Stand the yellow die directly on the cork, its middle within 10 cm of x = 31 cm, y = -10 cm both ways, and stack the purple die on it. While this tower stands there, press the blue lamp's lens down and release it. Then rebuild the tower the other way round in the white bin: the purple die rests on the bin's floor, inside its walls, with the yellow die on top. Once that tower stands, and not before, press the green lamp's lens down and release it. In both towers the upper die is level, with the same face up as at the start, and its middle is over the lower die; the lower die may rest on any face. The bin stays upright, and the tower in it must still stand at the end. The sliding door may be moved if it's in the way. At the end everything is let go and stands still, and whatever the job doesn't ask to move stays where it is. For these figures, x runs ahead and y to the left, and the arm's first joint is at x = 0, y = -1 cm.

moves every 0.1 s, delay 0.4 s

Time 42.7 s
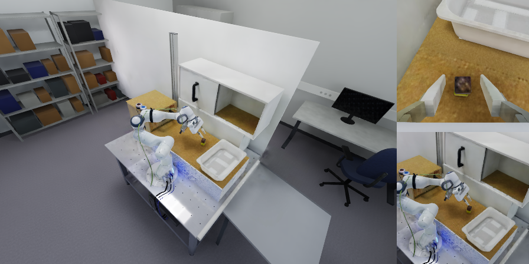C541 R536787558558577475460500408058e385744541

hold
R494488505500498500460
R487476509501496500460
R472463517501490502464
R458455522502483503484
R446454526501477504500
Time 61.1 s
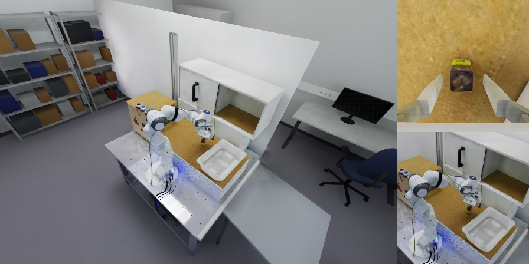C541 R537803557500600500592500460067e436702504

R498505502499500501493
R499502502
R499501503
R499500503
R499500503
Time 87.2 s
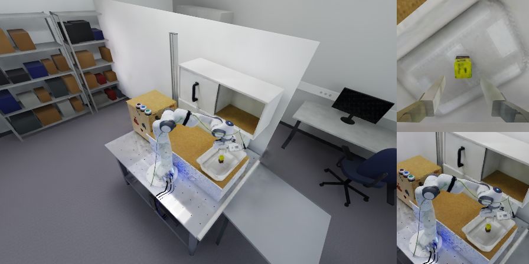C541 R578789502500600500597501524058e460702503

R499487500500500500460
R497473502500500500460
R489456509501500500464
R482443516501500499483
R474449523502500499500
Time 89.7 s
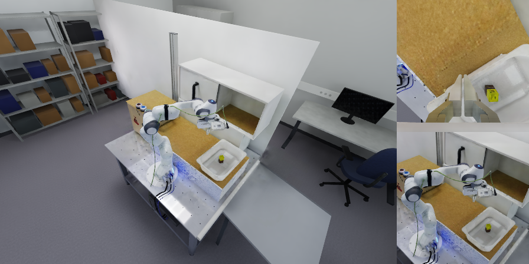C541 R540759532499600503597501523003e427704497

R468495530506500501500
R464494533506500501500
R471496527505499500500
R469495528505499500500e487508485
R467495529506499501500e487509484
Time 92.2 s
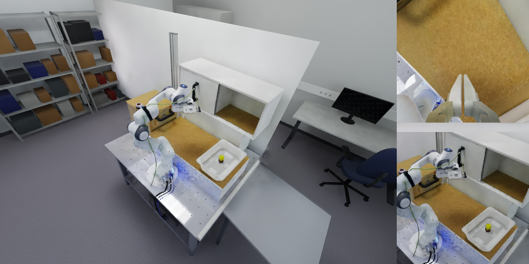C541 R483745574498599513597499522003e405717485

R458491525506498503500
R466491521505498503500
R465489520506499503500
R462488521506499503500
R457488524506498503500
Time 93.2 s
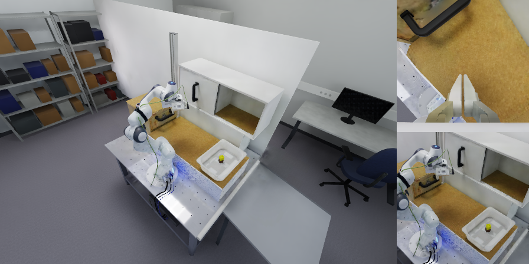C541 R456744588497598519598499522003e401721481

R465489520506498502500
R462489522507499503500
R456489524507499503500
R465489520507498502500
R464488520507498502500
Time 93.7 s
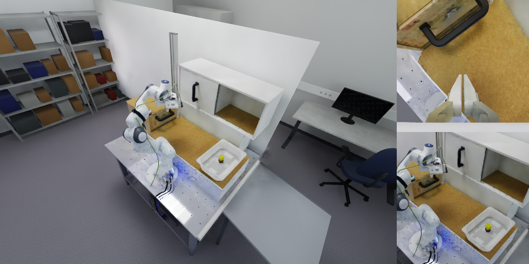C541 R443743592497598520597499522003e400723479

R461487521508498502500
R455487524508498503500
R464488520507498503500e504498496
R463488520507498503500e505497497
R461487521507498503500
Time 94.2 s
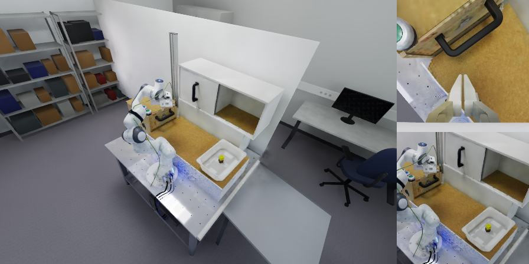C541 R430743597496598522598499522003e398724478

R454486524507498504500
R463487521507498504500
R461487521507498504500
R459486522507498504500
R453486524507498504500
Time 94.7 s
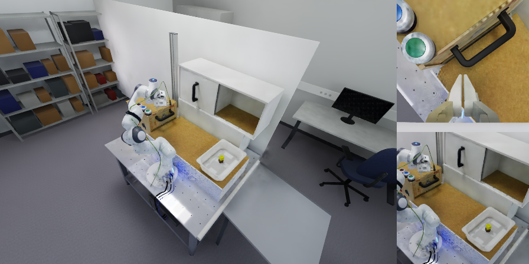C541 R416743601496597525598498522003e397725478

R463486520506498504500
R464494520506498504500
R465501521506498504500
R469502520505498505500e503496502
R475509516505498504500e502499499
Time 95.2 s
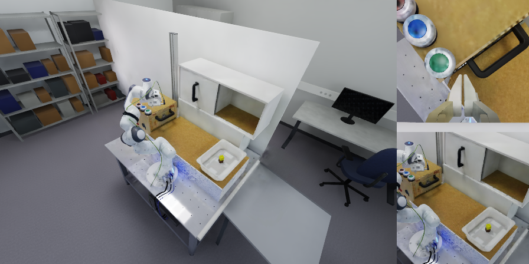C541 R402743606496596528598497522003e396726478

R483511513505498504500
R488511511505497505500
R491511508505498505500
R493509506505498505500
R494506504505498504500
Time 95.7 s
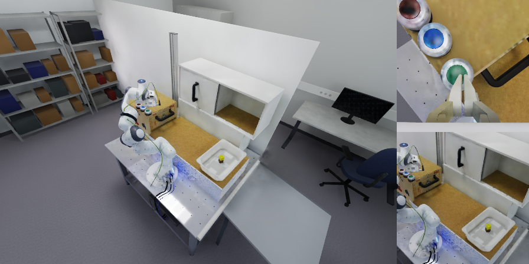C541 R392748610497596529598497521003e394727479

R494502504505498504500
R494500504506497504500
R494499504506497504500
R494500504505497503500
R495501503505497503500
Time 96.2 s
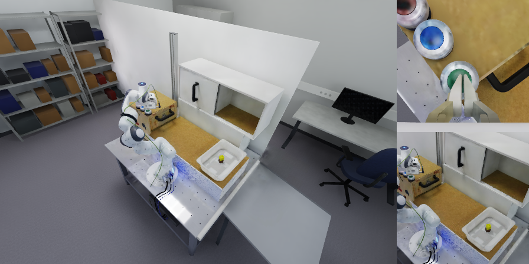C541 R391754611496596529598498521003e394728478

R495502503504497503500
R495503503504497503500
R495504503504497503500
R495505503504497503500
R495506503504497504500
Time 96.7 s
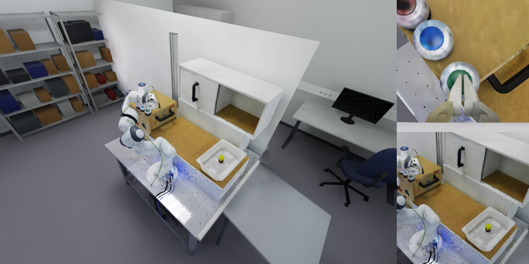C541 R391755611496595530598498521003e394728478

R495507503504497504500
R495508502503497504500
R496508502503497503500
R496508502503497503500
R496508502503497503500
R496508502503497503500
R496508502502497503500
R496508502502497503500
R496508502502497503500
R496508502502497503500
R496497502502497503500
R496487502502497503500
R498471501502497503500
R501455500502497503500
R504443499502497503540
R506437500502497503540
R504450502501497504540
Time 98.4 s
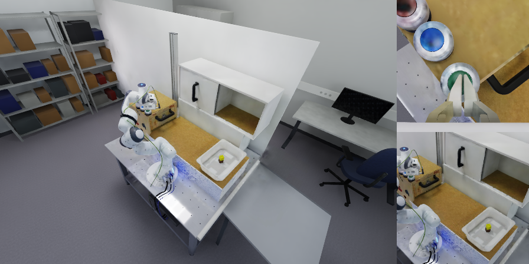C541 R390755612496595532598497521003e394729477

R502466504501498503540
R500478504500498503529
R500484504501498502512
R500485503
R500486503
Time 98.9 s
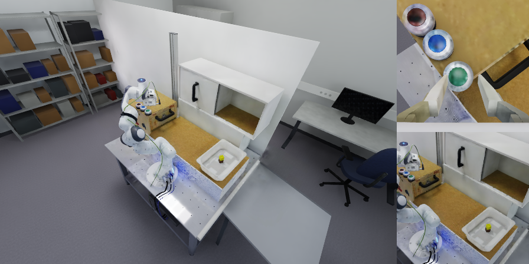C541 R392742610495594533598498522059e396726478

R500487503
R501490502
R501494501
hold
hold
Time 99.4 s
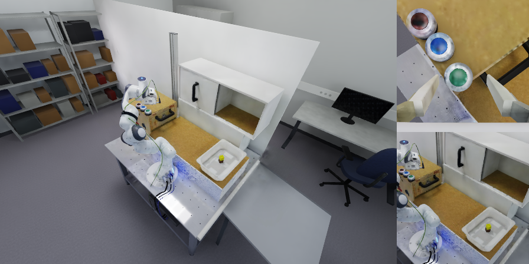C541 R392739611494594533597499522079e397725480

R500502499
R500502499
R500502499
hold
hold
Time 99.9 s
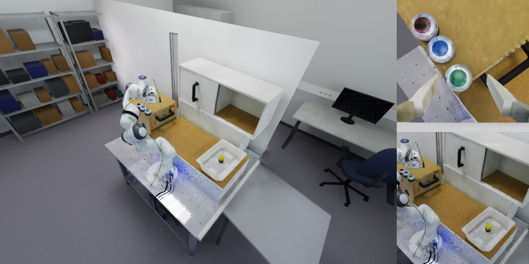C541 R392737612492594533597500523079e398723481

hold
hold
hold
hold
hold
hold
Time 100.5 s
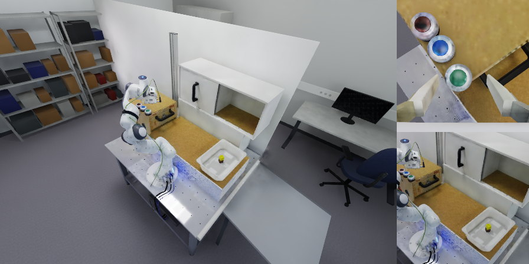C541 R392737611492594533597500524079e398724481

hold
hold
hold
hold
hold
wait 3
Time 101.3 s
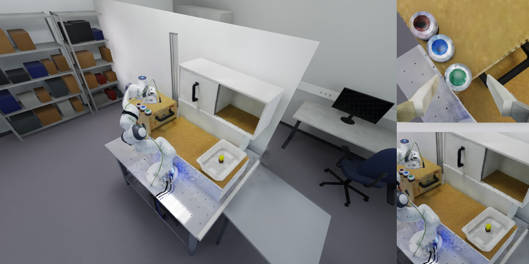C541 R392737611493594533597499524079e397724480

hold
hold
hold
hold
hold
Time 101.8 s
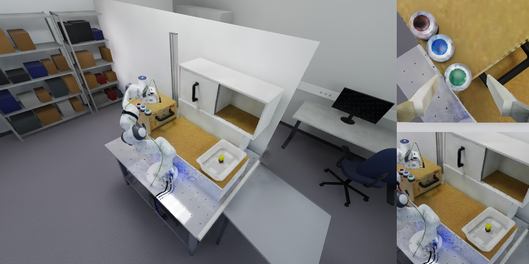C541 R392737611493594533597499524079e397724480

hold
hold
hold
hold
hold
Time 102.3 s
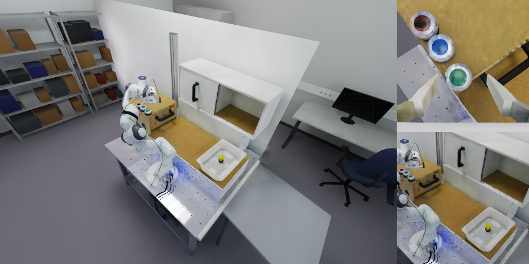C541 R392737611492594533597499524079e397724480

done
